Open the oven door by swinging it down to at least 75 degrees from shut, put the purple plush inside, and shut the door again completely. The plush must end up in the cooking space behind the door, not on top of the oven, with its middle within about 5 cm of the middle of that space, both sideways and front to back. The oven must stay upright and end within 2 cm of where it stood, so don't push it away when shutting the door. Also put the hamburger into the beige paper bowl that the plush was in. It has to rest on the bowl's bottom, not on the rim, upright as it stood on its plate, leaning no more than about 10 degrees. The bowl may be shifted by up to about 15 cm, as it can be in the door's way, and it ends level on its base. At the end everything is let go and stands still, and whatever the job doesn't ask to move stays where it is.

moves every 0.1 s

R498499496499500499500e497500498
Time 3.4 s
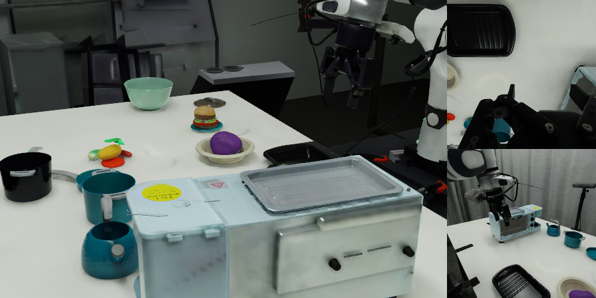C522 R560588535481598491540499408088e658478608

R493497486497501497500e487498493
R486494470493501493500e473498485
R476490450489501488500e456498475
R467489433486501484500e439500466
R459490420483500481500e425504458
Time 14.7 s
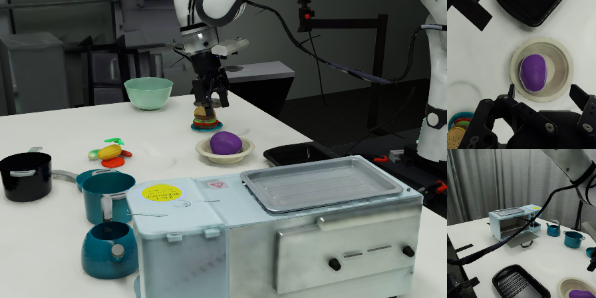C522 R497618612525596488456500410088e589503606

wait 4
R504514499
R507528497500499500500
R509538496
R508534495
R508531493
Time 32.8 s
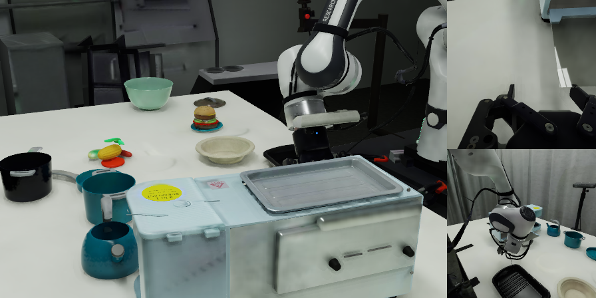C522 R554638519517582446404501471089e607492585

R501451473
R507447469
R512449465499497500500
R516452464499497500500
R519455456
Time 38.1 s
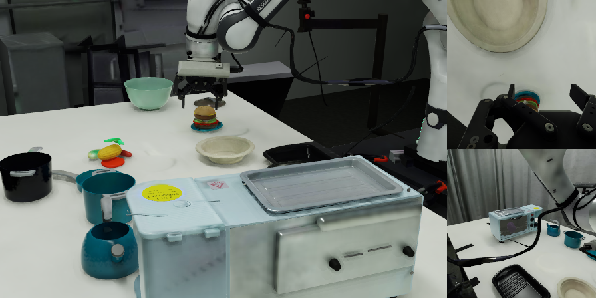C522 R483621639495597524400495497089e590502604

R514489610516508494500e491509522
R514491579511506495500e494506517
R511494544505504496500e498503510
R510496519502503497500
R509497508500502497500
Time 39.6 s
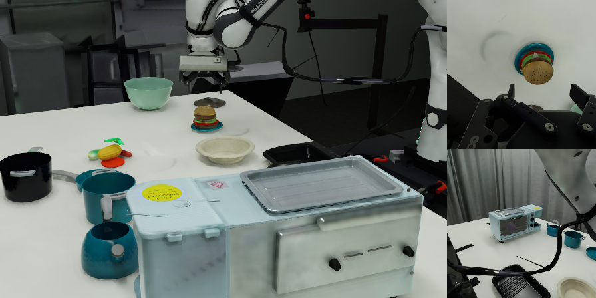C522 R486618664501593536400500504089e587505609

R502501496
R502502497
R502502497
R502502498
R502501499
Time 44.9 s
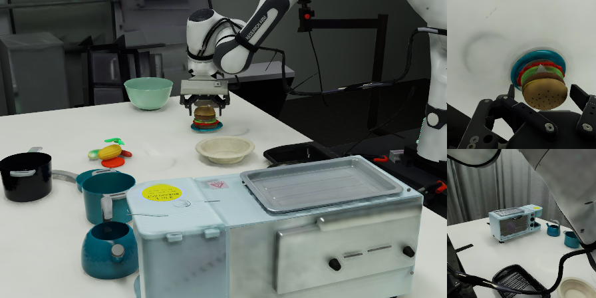C522 R486638670501594535400500503087e580514612

R500499500501500500460
R500499500501500500460
R500499500500500500460
R500500501500500500460
R500500501500500500460
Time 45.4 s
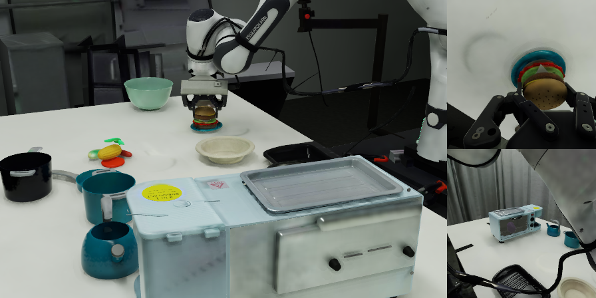C522 R486637670501593536400500503066e580514612

R500500501500500500460
R500500501500500500460
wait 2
R500479501
R500457501
R502449493
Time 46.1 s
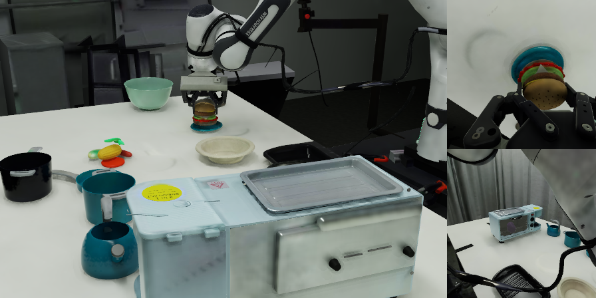C522 R486632670501594535400500503066e582512611

R504448484
R509465469
R513482459
R515495455
R516500454
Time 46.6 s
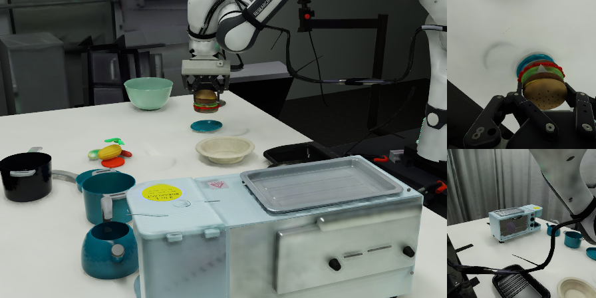C522 R488622658501594534400500501066e588504607

R516500455
R514498458
R514497458
R513496458502502501490
R513496459502502501490
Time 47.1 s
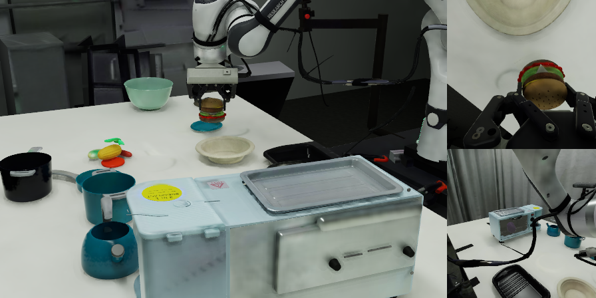C522 R492623640502594534400501501066e592500601

R513496458
R513496457
R512496458
R512496457
R511496460
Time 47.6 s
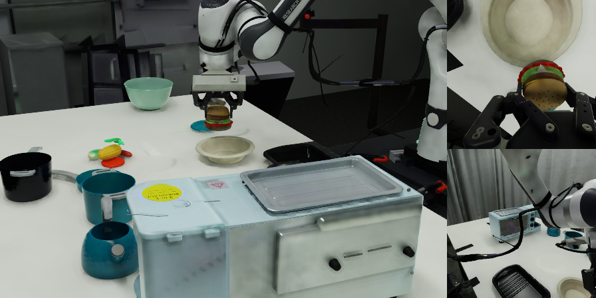C522 R497623623502594535400501501066e596497596

R509496464
R507496471
R504496482
R503496486
R502496488
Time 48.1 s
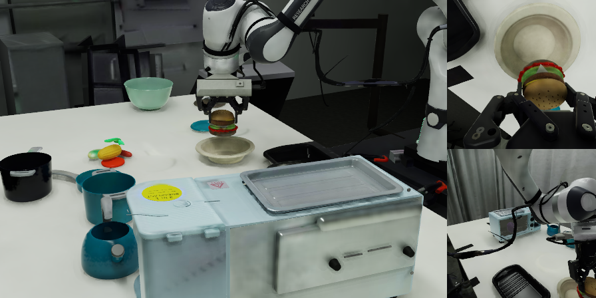C522 R500623613502594535400501502066e598496594

R501496488
R501496487
R501497488
R501497489
R500497489
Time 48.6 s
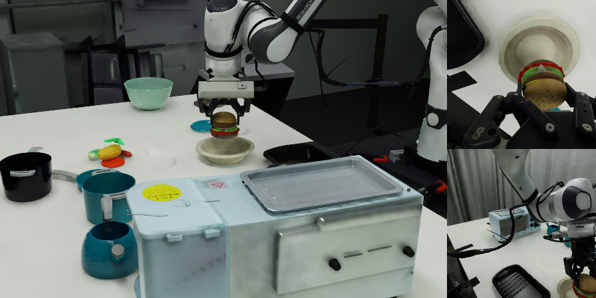C522 R501623609502594535400501502066e599495593

R500496490
R499496493
R499496496
R498496498
R498496499
R498496499
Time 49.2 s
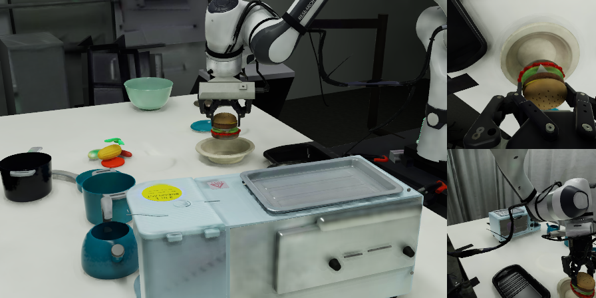C522 R502623607502594535400501502066e600495592

R498496499
R498497498
R498498498
hold
hold
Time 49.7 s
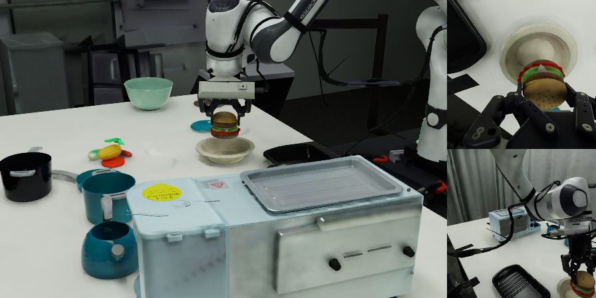C522 R501622607501593536400500503066e600495592

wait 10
R499513501
R500523500
R500530500
R499533499
R497527499
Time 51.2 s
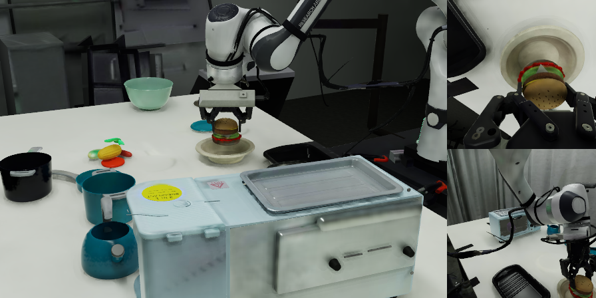C522 R502628607503593537400502503066e598497591

R496523499
R496519499
R495517499
R495517499
R495517498
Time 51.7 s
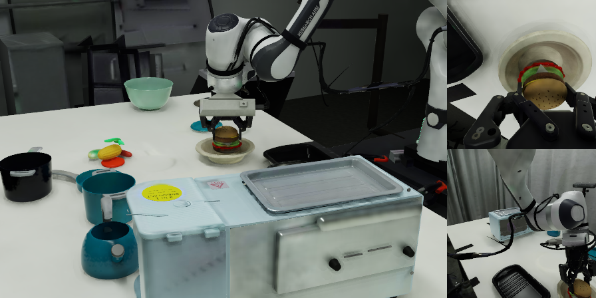C522 R503633607503593537400502503066e595499590

R495517498
R495517498
R495514499
R495511499
R495508499
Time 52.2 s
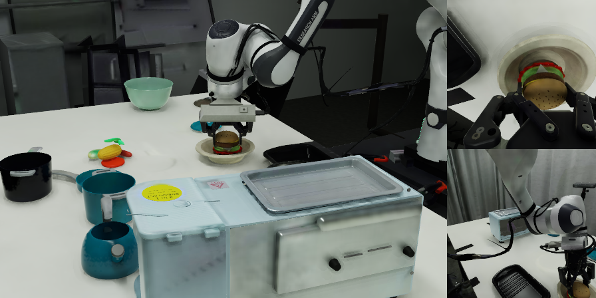C522 R503636607503593537400502503066e594501590

R494506499
R494506499
R496506499
R497505499
R498503499
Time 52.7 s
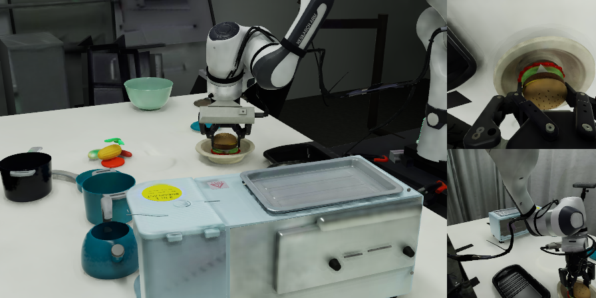C522 R502637607501593536400500503066e593501590

hold
hold
hold
hold
hold
R501500500500500500522
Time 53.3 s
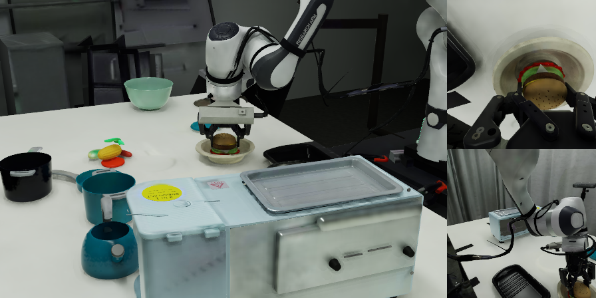C522 R501637607501593536400500503066e593502589

R501500500500500500522
R501500500500500500522
R501500500500500500516
R501479492500500500507
R500460485
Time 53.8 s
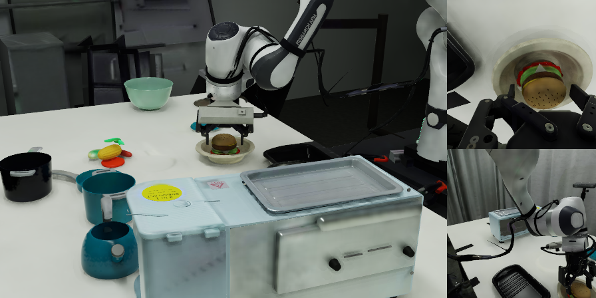C522 R500636606501593536400500503088e593501590

R502447481
R505440479
R509441480
R510445481
R511461488
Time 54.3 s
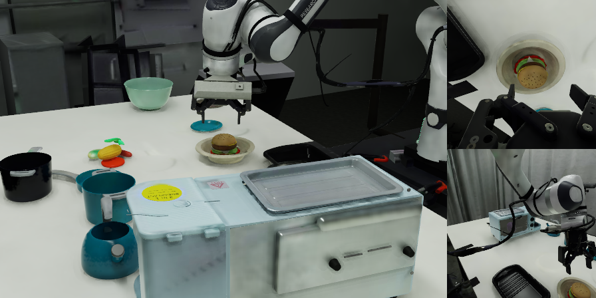C522 R498618599499593536400498502088e600495590

R511476493
R511488498
R511495500
R510496500
R509496499
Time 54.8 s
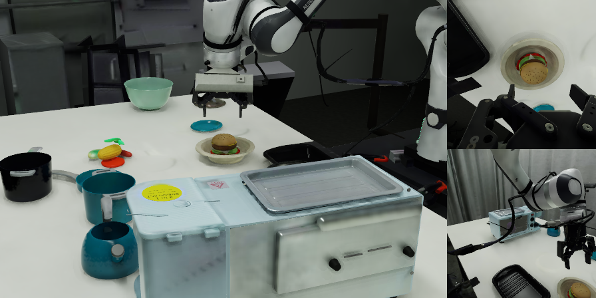C522 R500615598500593536400499503088e602494591

R507495498
R505496499
R503497501
R503499502
R502501502
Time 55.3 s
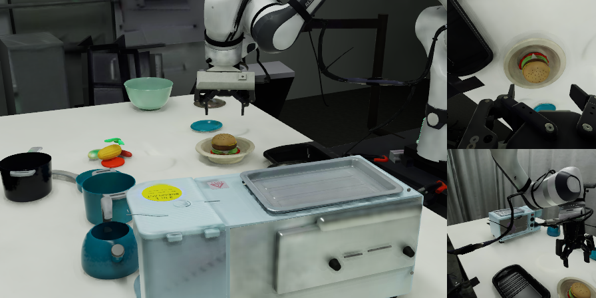C522 R501614598501593536400500503088e603493591

R501502501
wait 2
R498500499
R498500499
R498500499
R498500500
R498500500
R498500500
hold
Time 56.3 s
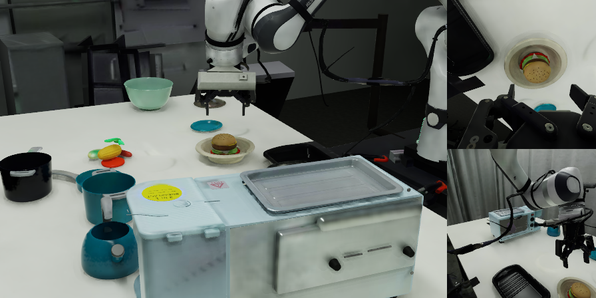C522 R501614598501593536400500503088e603493591

hold
hold
hold
hold
hold
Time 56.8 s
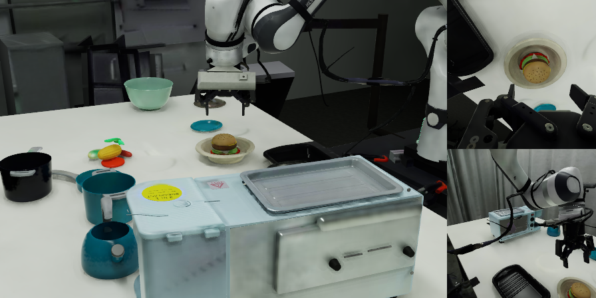C522 R501614598501593536400500503088e603493591

hold
hold
hold
hold
hold
